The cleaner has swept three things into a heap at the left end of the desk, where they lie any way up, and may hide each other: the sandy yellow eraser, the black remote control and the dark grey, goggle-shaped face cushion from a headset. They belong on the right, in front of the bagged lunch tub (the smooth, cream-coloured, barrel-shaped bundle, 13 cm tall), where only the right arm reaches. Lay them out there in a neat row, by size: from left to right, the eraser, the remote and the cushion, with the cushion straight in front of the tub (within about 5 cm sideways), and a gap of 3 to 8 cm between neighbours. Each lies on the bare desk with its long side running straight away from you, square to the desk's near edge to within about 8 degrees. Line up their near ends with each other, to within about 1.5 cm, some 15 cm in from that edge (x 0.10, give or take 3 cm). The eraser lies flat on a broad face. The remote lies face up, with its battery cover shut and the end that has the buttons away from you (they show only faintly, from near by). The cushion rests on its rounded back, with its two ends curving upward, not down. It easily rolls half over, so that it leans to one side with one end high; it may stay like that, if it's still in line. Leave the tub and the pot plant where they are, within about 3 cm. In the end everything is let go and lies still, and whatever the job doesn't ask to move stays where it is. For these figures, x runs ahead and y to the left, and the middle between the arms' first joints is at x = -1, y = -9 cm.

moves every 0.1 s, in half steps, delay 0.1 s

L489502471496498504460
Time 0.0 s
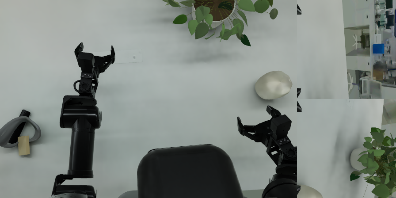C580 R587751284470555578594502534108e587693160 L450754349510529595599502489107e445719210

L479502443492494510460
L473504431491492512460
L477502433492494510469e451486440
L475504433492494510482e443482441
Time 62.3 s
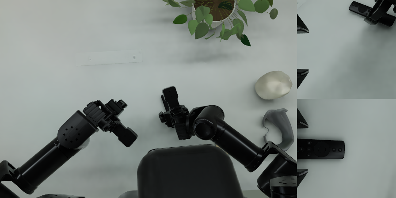C580 R521795286489594533595500533069e592715228 L469768284517596521433527430060e402696211

R500504508502502500460
R500500506502502500460
R500498504500500500460
R498498502500500500462
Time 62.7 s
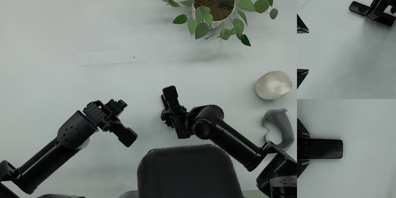C580 R521796287489594533595500532038e592715228 L469768284517596521433527430060e402696211

R500500504500500500465
R500500504502500500465
R500500504502500500465
hold
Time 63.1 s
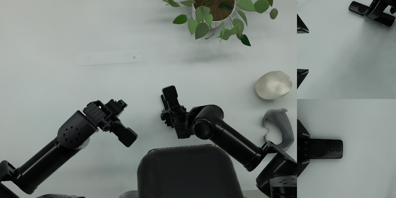C580 R520796287489594534595500532037e592715228 L469768284517596521433527430060e402696211

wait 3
R500470500
R502440500
R518436497500502502490
R540448492500504502490
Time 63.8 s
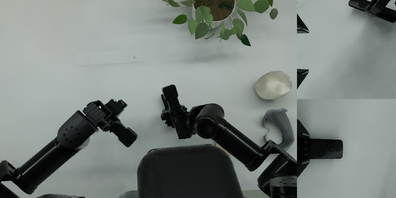C580 R521789287489594533595499532037e594714227 L469768284517596521433527430060e402696211

R561470483500506500490
R565484481500508500490
R569494477500508500490
R569496477500506500490
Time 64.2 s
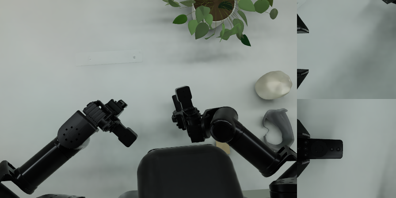C580 R532783284490594534596500528037e604711222 L469768284517596521433527430060e402696211

R571498477500506500490e548474456
R571498477500508500490e546472456
R571498475500508500490
R571496477500506500490
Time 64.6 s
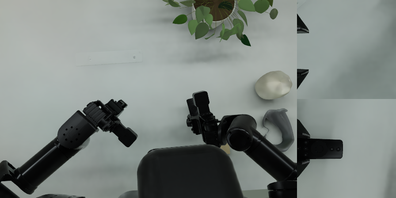C580 R548783279491594534597500523037e615704214 L469768284517596521433527430060e402696211

R571496477500506498490
R571496477500508498490
R571498475500506500490
R571498475498506500490
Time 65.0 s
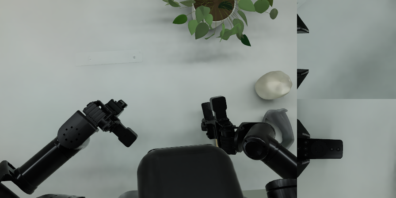C580 R562782274493593535598501519037e625695208 L469768284517596521433527430060e402696211

R573498475498506498490e535452470
R569496477500506498490e533450470
R571496475500508498490
R571496475500506500490
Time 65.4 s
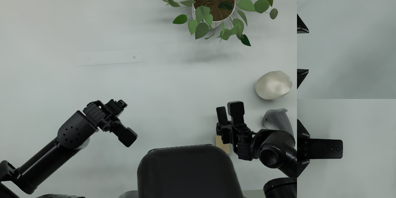C580 R576781270495594535599500514037e633684204 L469768284517596521433527430060e402696211

R571500475500506500490
R573502473498506498490
R573510473498506498490
R567514475498506498490
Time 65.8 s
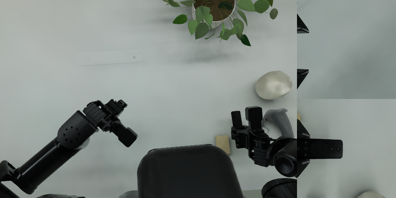C580 R588782266496593535599501510037e638674202 L469768284517596521433527430060e402696211

R543510482
R522520491e493508484
R514530499e485524479
R512532499502504500490
